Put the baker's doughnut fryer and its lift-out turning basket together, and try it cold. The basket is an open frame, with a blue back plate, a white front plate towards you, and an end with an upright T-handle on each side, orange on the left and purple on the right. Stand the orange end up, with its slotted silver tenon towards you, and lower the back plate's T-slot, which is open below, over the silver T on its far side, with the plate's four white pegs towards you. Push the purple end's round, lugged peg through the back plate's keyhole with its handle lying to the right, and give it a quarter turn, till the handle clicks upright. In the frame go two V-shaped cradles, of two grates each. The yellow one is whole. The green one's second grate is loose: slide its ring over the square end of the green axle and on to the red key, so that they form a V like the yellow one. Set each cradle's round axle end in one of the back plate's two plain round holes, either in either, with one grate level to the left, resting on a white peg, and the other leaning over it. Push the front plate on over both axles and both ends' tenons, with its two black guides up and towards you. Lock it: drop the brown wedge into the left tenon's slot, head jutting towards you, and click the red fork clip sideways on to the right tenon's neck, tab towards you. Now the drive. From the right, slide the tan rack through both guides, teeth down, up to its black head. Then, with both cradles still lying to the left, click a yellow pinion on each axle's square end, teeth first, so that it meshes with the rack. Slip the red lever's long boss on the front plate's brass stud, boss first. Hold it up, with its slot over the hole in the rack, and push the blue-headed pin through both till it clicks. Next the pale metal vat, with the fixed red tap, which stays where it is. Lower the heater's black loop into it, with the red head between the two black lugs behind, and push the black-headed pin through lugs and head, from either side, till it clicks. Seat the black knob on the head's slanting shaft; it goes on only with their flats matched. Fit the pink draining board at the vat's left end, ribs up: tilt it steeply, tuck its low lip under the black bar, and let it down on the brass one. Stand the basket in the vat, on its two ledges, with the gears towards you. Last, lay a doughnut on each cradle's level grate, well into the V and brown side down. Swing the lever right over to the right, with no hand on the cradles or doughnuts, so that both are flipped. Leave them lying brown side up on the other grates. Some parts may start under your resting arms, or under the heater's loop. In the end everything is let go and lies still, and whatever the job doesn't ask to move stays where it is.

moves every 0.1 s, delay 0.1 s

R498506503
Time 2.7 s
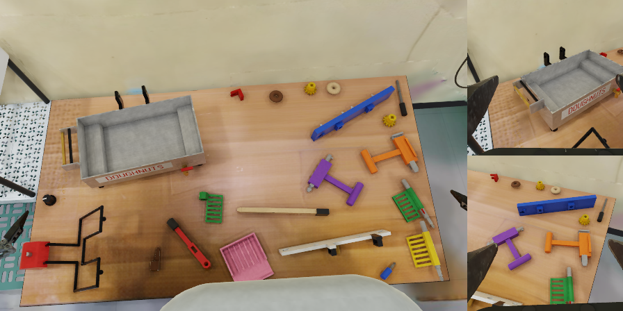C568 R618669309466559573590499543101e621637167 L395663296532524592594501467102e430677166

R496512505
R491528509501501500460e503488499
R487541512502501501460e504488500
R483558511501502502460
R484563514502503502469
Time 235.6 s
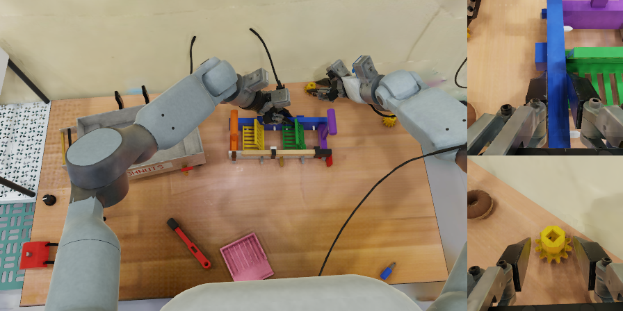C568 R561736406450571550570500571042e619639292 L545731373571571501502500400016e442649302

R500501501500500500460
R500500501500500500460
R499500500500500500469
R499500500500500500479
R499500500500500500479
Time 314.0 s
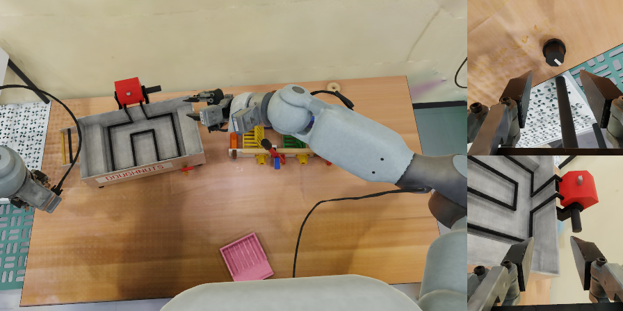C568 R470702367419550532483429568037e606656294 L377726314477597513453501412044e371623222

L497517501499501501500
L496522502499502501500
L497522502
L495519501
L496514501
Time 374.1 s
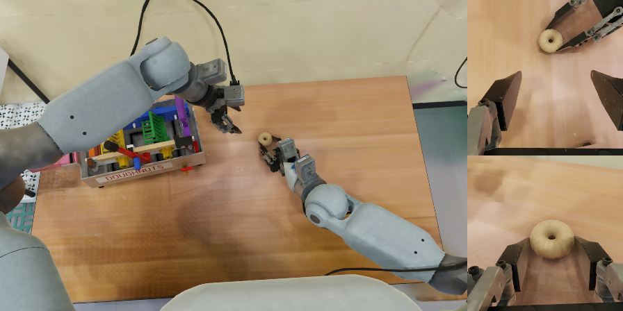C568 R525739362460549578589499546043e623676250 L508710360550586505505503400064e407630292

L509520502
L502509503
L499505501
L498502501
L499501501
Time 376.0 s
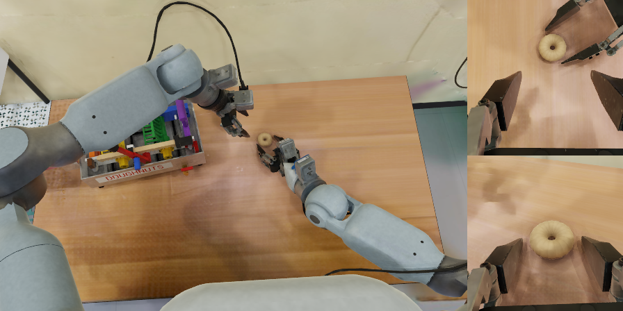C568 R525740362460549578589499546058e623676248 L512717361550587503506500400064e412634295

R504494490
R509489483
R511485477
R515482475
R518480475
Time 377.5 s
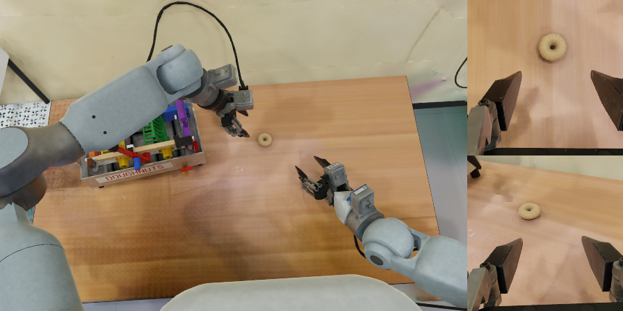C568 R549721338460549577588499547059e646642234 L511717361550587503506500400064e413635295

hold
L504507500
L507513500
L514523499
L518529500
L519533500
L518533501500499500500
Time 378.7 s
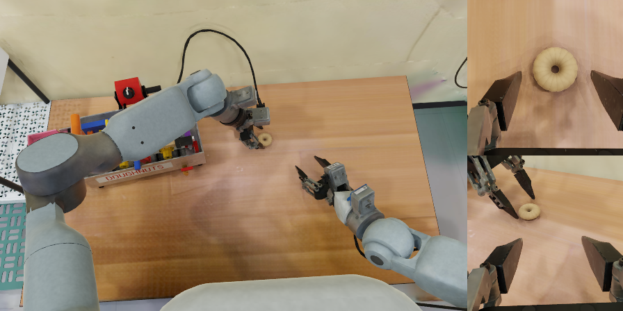C568 R549721338460549577589499547059e646642234 L524738362550586503507500400064e425646298

L503504501
L502501501501500500494e502494503
L502501500501500500494e501493503
L501499500500501500488
L502497500500501500488
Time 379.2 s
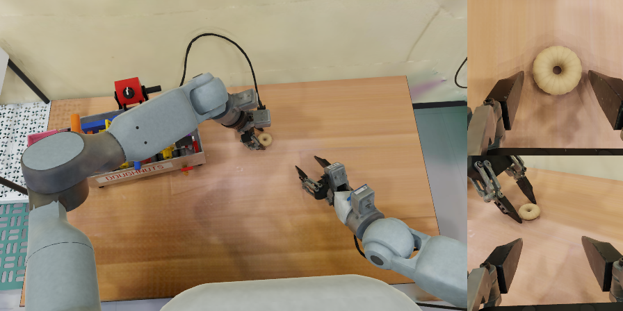C568 R549721338460549577589499547059e646642234 L524741362550586503507500400058e426645299

L502498502501500500488
L502498501501500500488
L502498500500500500488
L502498500500500500488
L502498500500500500488
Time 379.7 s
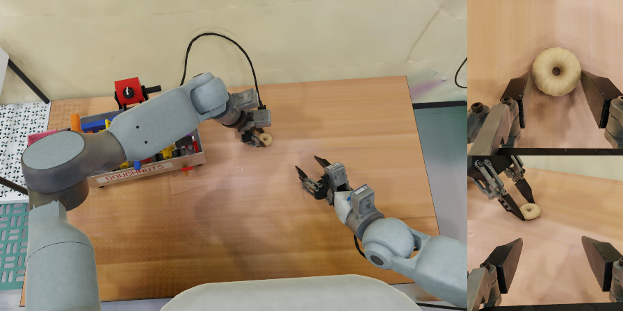C568 R549721338460549577589499547059e646642234 L524740362550586504507500400043e426645299

L501498500500500500494
L502498500500500500494
L502499500500500500494
L501499500500500500504
L502498500
L502498500
L502491500
L502484500
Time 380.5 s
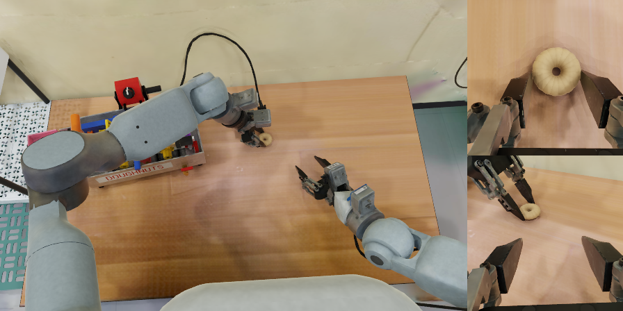C568 R549721338460549577589499547059e646642234 L524740362550587503507500400043e426644299

L500470501501501499500
L497460501502502498500
L487447502504503496500
L479439500505504496500
L471437500505503496500
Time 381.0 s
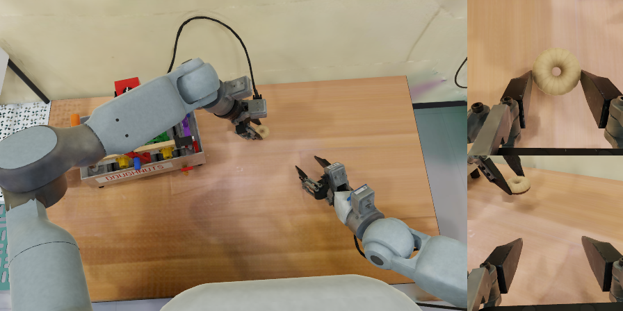C568 R549721338460549577589499547059e646642234 L519724362552585504505502400043e417637297

L469437499505503496500
L462441499506502498500
L459443499506502498500
L456448498506501499500
L451453499506499500500
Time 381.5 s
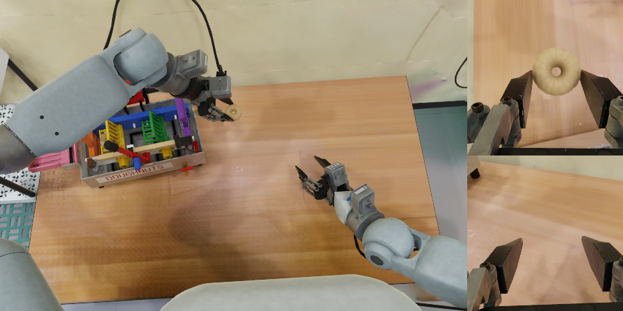C568 R549721338460549577589499547059e646642234 L498695361556583510502510401043e398624285

L447460498505498501500e469489467
L443466498504496502500e472493466
L439480498501494503500
L436492498499493504500
L441515498495491504500
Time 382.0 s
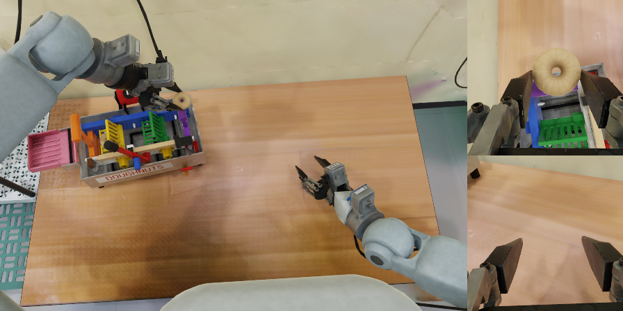C568 R549721338460549577589499547059e646642234 L468681358551584517509515401043e384618269

L445532498492490505500
L458544496491492504500
L468545497491493503500e502515502
L481534498493495502500e503513505
L492521500496497501500
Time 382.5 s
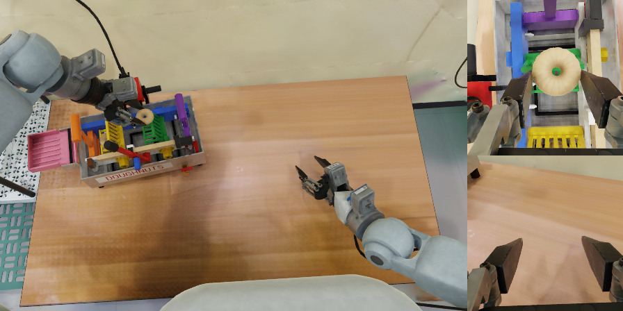C568 R549721338460549577589499547059e646642234 L445698356543589511522502402043e381621263

L499507502
L500503501
hold
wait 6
L498504500499500502500
L495508499498501505500
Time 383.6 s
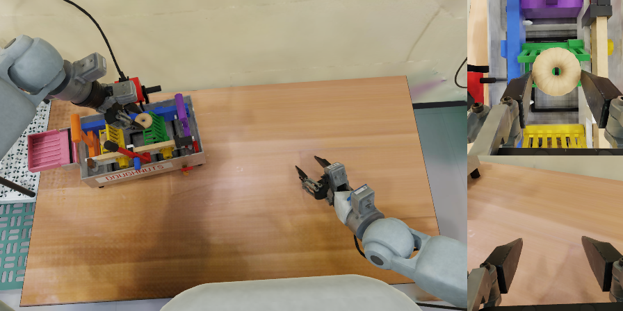C568 R549721338460549577589499546059e646642234 L444702356542590510523500403043e382622265

L493512498498501507500
L493514499498500507500
L498516499499500504500
L502517500
L504517499500500499500
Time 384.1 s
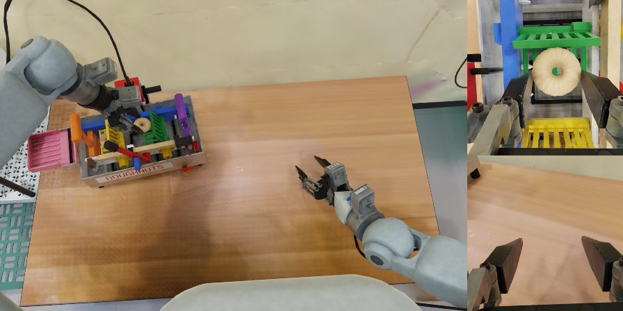C568 R549721338460549577589499546059e646642234 L442708356534594507523500403043e383623268

L505514499500500497500
L505511500500500497500
L504508501501500496500
L504505501501500495500
L502505500501499495500
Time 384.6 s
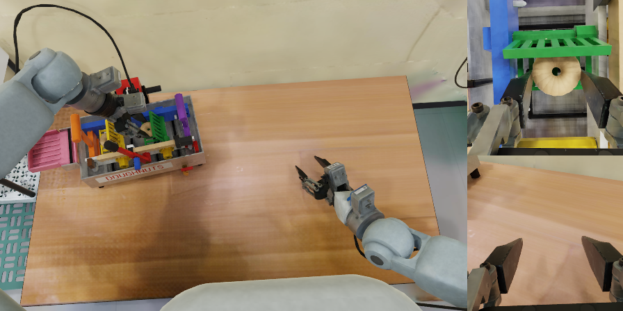C568 R549721338460549577589499546059e646642234 L445714356539592508522499402043e384626268

L501504501501499496500
L501504500500500496500e499500498
L502504501501500495500
L500504501501500496500
L500503500
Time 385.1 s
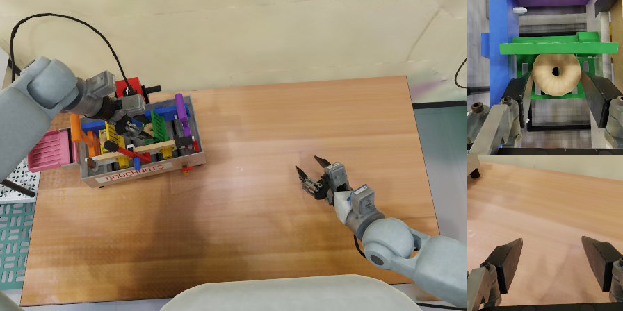C568 R549721338460549577589499546059e646642234 L446717357547588510522499402043e383627266

L499500500
hold
hold
hold
L500499500500499500514
L500499500500500500513
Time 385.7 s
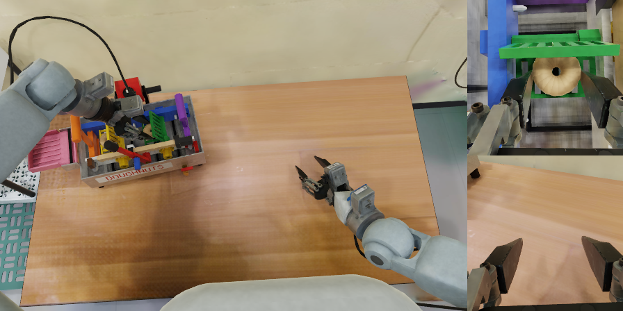C568 R549721338460549577589499546059e646642234 L446717357547588510523499403044e383628266

L501500500500500500510
hold
hold
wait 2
R494498500 L498494499
R488496499 L495489498
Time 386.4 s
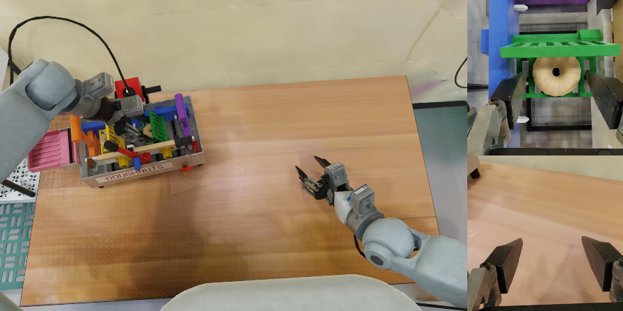C568 R549721338460549578589499546059e645643234 L446717357547588510523499403055e383627266

R472490497501498500494 L489478499
R460485495501496500494 L485471499
R446479494502493500488 L483468499
R440475494504492499488 L483469498
R436474493504491499491 L482468498
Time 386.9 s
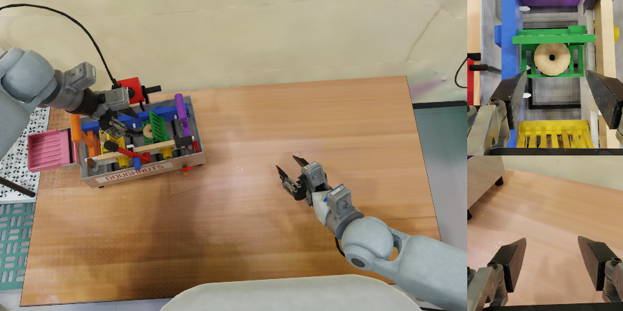C568 R531715336456548576585496552049e641653237 L439705355547587510523499403055e380623262

R437475492504490498500 L481467499
R438474493505489498500 L472463501
R438475493505488498500 L463459503
R437476494505487498500 L459461506
R437476494505487498500 L462466506
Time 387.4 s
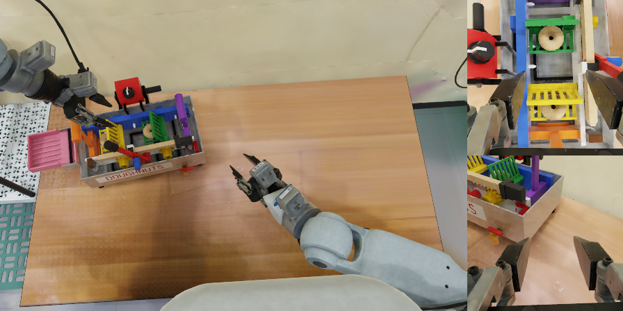C568 R497701331442544569572487568043e626672249 L425686354548587509522499402055e378618257

R438478496506488497500 L473477505
R438479496506488497500 L482485505
R437482497505488497500e459508550 L491493502
R437482499504489497500e457501554 L497497501
R437485501504491497500
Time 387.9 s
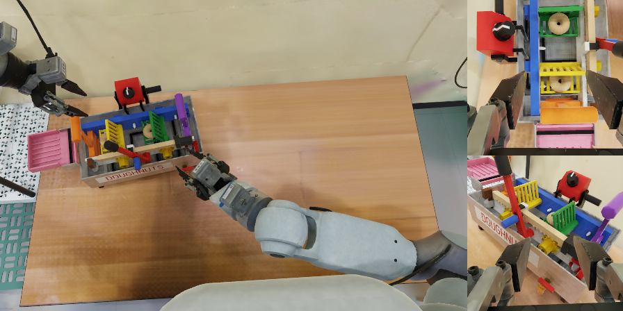C568 R468692328432541560557478579043e608680267 L417679355547587510523499403055e377615257

R437486502504492497500 Le501489500
R445493505504493497500e457483548 Le501487500
R452495509504495498500 L497500500
R468501507
R480502505e483486520
